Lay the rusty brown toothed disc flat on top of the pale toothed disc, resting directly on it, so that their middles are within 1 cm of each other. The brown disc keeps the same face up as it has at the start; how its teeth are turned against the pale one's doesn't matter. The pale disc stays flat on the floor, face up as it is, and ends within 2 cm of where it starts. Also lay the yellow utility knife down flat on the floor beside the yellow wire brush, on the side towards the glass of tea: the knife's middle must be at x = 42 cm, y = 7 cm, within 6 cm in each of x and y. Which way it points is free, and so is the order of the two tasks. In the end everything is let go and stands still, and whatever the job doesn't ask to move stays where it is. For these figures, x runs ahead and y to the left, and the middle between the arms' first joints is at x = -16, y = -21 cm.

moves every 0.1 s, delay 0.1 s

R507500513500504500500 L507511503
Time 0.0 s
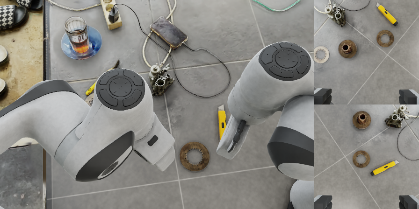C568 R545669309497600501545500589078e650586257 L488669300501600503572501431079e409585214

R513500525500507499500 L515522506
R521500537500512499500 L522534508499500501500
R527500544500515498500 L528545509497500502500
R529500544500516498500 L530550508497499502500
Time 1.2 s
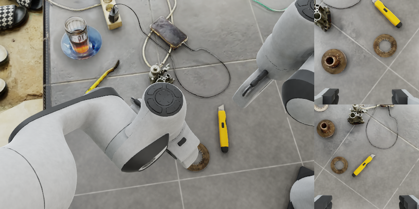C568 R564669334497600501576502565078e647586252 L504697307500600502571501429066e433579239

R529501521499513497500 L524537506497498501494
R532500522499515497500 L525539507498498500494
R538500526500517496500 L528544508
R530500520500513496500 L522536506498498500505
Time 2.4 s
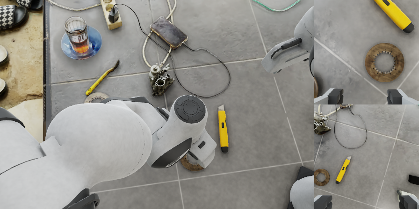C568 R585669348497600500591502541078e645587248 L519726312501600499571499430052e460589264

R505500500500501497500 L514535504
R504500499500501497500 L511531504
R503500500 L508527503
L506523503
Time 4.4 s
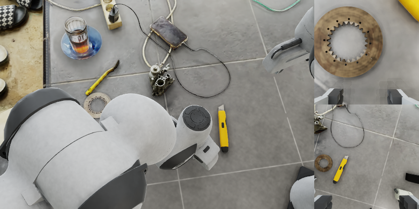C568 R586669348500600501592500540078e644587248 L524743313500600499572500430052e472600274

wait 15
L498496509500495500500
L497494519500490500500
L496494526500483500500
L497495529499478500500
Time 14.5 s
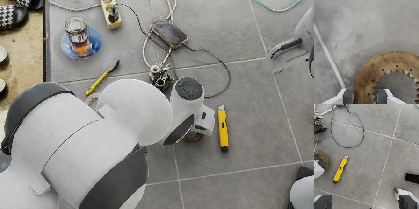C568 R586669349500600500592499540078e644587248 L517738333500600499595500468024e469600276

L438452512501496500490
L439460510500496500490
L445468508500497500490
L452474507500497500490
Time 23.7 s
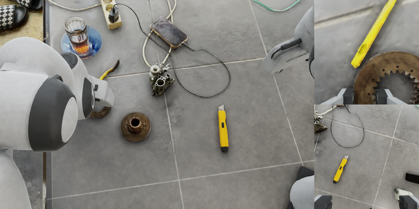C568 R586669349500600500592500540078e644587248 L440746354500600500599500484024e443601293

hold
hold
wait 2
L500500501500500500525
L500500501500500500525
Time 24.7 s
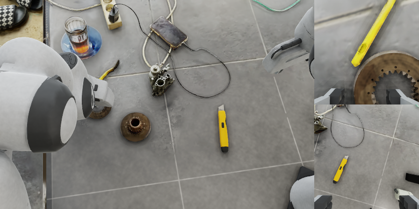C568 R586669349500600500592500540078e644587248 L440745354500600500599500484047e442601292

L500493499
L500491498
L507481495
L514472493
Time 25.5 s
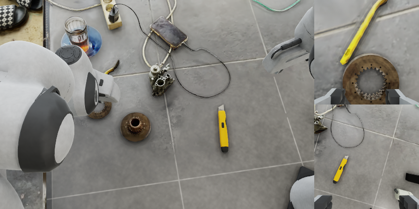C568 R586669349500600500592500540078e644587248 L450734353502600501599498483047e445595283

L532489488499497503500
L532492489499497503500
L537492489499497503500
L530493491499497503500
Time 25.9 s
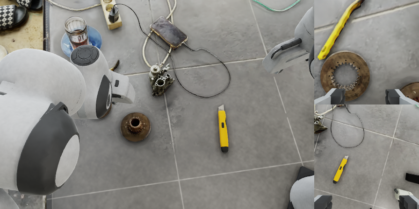C568 R586669349500600500592500540078e644587248 L461731350502600501599498485047e448592278

L533494490499497503505
L534494490499497503505
L539494490499497503500
L532495493500497503500
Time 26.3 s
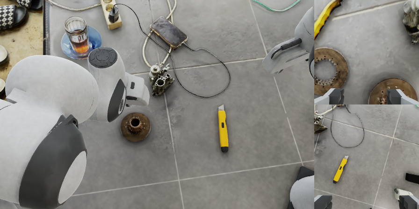C568 R586669349500600500592500540078e644587248 L472729347502600500599498487050e451591275

L535496494500497503500
L537497495500496503500
L542497495499496503500
L535498497500497503500
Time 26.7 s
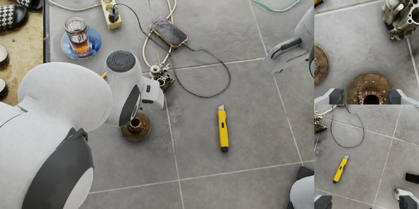C568 R586669349500600500592500540078e644587248 L484728343502600500599498489050e454591273

L537499497500497503506
L539501496500497503506
L544503495500496503500
L537504497500497503500
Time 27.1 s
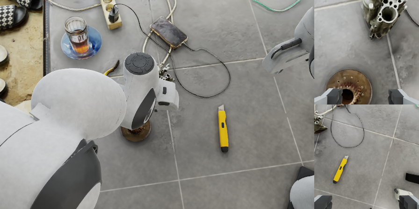C568 R586669349500600500592500540078e644587248 L495726341503600500600497491054e457591271

L539507498500497503500
L541510498500497504500
L545512498500496504500
L538513500500497504500
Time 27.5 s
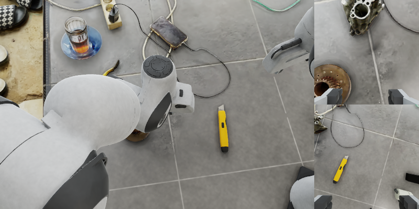C568 R586669349500600500592500540078e644587248 L508724337503600500600497493054e461592269

L541514500500497504500
L542515500500497504500
L547515499500496504500
L539515500500497504500
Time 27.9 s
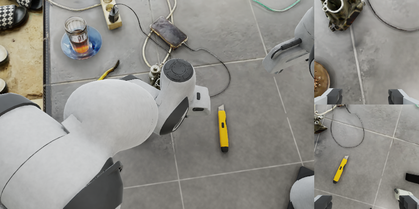C568 R586669349500600500592500540078e644587248 L518725335504600499600496495054e465594269

L541516499500497504500
L543517499501497504500
L547518498501497504500
L540517500501497504500
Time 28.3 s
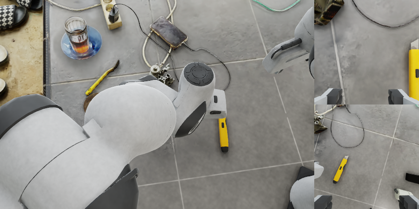C568 R586669349500600500592500540078e644587248 L529726333504600499600496497054e470597269

L541520499501498504500
L542523500501498504500
L542524499501498504500
L539523500501498504500
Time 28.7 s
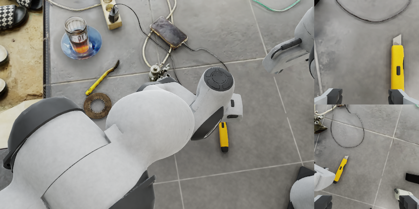C568 R586669349500600500592500540078e644587248 L542729330504600498600496498054e476601270

L533525501501499504500
L526526502502499504500
L521526503502498504500
L517525503502498504500
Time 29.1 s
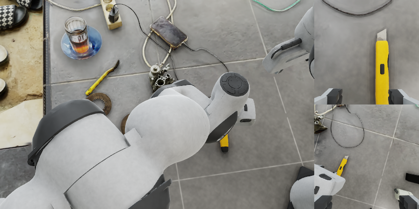C568 R586669349500600500592500540078e644587248 L548732329503600498600497497054e481605270

L515522503502498504500
L514520503502499504500
L513519503502499503500
L513518503502499503500
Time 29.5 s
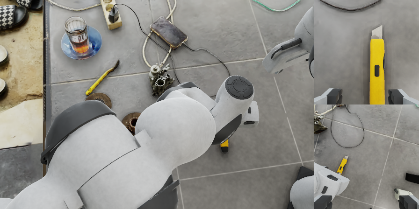C568 R586669349500600500592500540078e644587248 L551735329503600498600497497054e483608271

L513519502502498503500
L511517502502498503500
L509516503502498503500
L507514503502499503500
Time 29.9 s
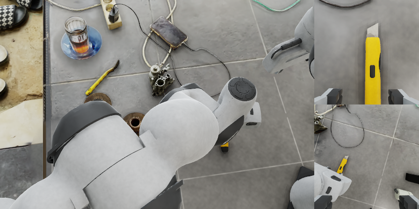C568 R586669349500600500592500540078e644587248 L553737328503600498600497498054e485609272

L506513503502499503500
L505512503502499503500
L505512503502499503500
L505511503501499503500
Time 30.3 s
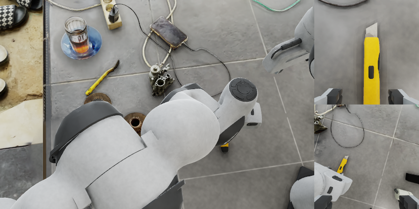C568 R586669349500600500592500540078e644587248 L554738329502600499600498498054e486611272

L504509502
L502505502
hold
L498497501
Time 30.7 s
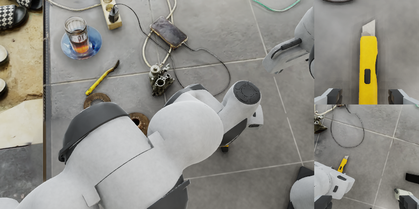C568 R586669349500600500592500540078e644587248 L555741329500600499600500498054e487613273

L497496501
L497496500
L498496499
L498496498
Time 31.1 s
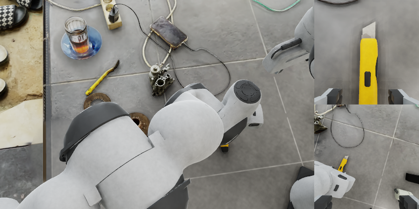C568 R586669349500600500592500540078e644587248 L555741330500600500600500499054e487613273

L499496498
L499496498
L498497498
L498498498
L497499498
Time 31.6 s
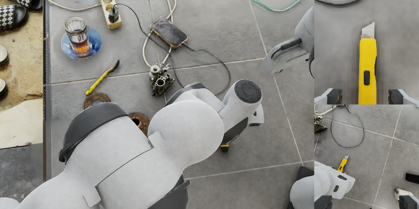C568 R586669349500600500592500540078e644587248 L555740330500600500600500498054e487613272

L497500498
L497501498
L498500499
hold
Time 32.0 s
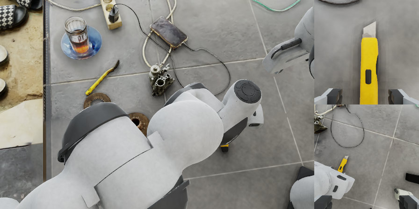C568 R586669349500600500592500540078e644587248 L554740329499600499600501499054e487613272

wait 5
L502506503
L503509504
L504512506
L504515507
L505515507
L505517508
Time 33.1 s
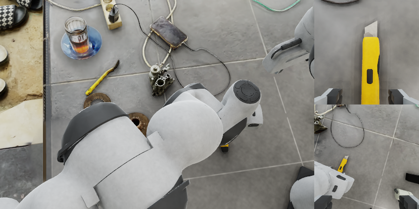C568 R586669349500600500592500540078e644587248 L554741329499600499600501499054e487613272

L507518508501501499500
L507518509
L508516509
L508514508
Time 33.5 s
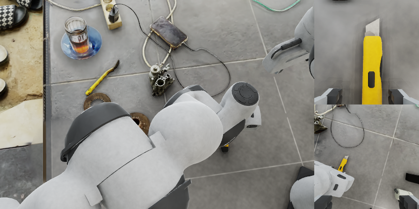C568 R586669349500600500592500540078e644587248 L554743329499600500600501499054e488614273

L508511508
L508509508
L508509508
L507509507
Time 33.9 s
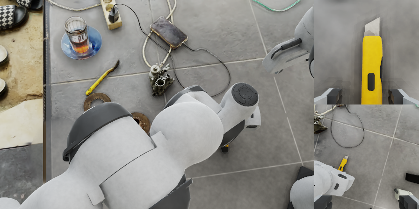C568 R586669349500600500592500540078e644587248 L554744330500600500600500499054e489615273

L506509507
L504507505
L502504503
hold
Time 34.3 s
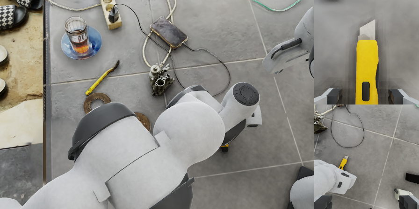C568 R586669349500600500592500540078e644587248 L555746332500600501600500498054e490617274

L501498499
L501497498
L500497497
L499498497
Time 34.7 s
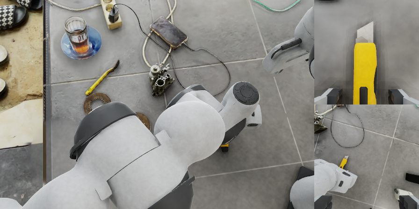C568 R586669349500600500592500540078e644587248 L556747332500600501600500498054e490618275

L498498498
L498498498
L498498498
L498498498
L498498498
L498498498
L498498498
L498498498
L498498498
L499498499
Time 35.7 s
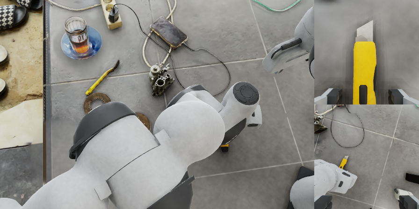C568 R586669349500600500592500540078e644587248 L556746331500600500600500498054e490618275

hold
hold
hold
hold
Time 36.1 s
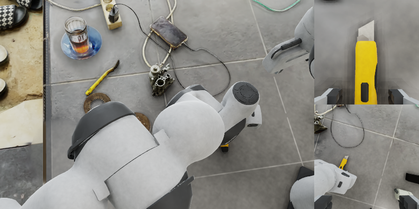C568 R586669349500600500592500540078e644587248 L556746331500600500600500498054e489617274

hold
L500501500499500501460
L500501500499500501460
L500501500499500501461
L500501500500500500475
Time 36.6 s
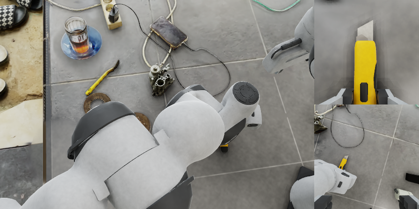C568 R586669349500600500592500540078e644587248 L555746331500600500600500498025e489617274

L501501501500500500475
L501501501500500500475
L501494501
L501487501
L495475503
L489464505
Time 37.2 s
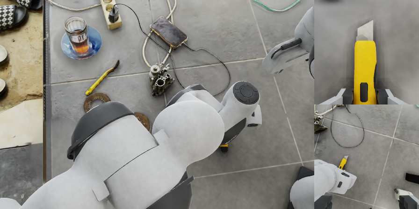C568 R586669349500600500592500540078e644587248 L556744331500600500600500498025e488615274

L472454510500501500490
L456449514500502500490
L448453515500504501490
L446459513501505501490
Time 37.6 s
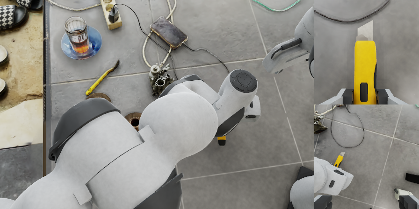C568 R586669349500600500592500540078e644587248 L548732336500600499600500496025e482608273

L449466510501505501490
L464478505501504501490
L465481505501505501490
L464482507502506501490
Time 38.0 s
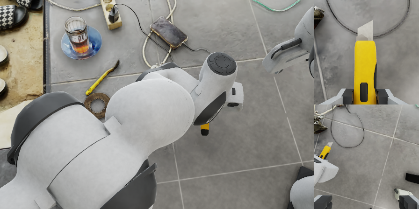C568 R586669349500600500592500540078e644587248 L535724340501600498600499491025e473600272

L459480511502507501490
L466482509502506501490
L464481510502506502490
L461480510502507502490
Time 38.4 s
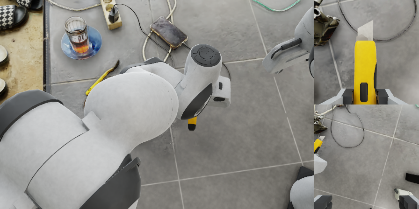C568 R586669349500600500592500540078e644587248 L526720343501600498599498486025e468597272

L457480512502508502490
L465483509502507502490
L463484510502507502490
L461484510502508502490
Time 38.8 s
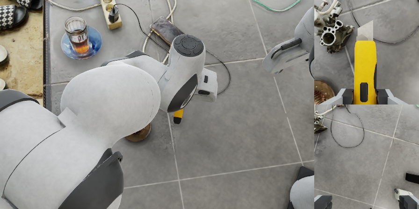C568 R586669349500600500592500540078e644587248 L515716347501600498598498478025e462593271

L456483512502509502490
L464486509502507502490
L462485510502507502490
L461486510502508502490
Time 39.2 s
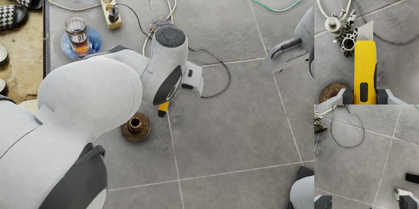C568 R586669349500600500592500540078e644587248 L506713351501600498596498472025e457591271

L456485512502509502490
L464488510502507502490
L462488510502507502490
L461489511502508502490
